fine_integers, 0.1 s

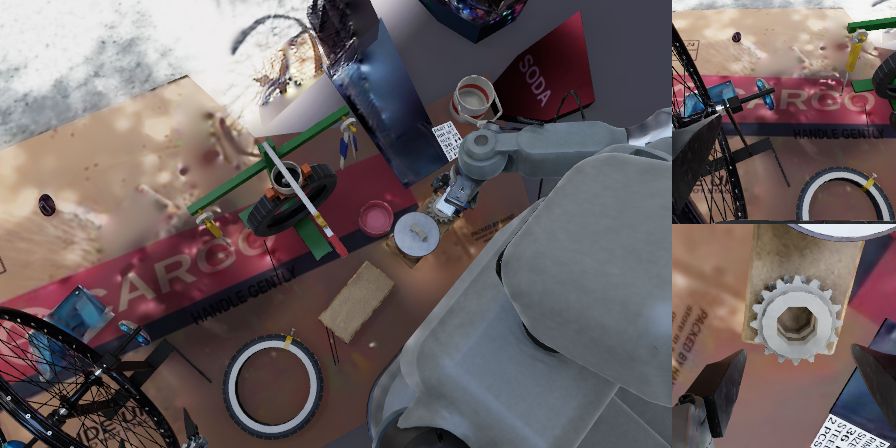R 191 -286 131, 1 1 -100, 98 17 1, 70. L 300 451 519, 75 -31 -58, -38 -92 -1, 101. Camera 152 191 1365, 17 -19 -97, -75 -66 0
19078,-28607,13064,-20194,-24046,-239,6995,30041,45086,51861,26010,-5194,13341,10140

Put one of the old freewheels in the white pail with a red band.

19072,-27733,13269,-20159,-24119,-37,6977,30041,45086,51861,26010,-5194,13341,10140
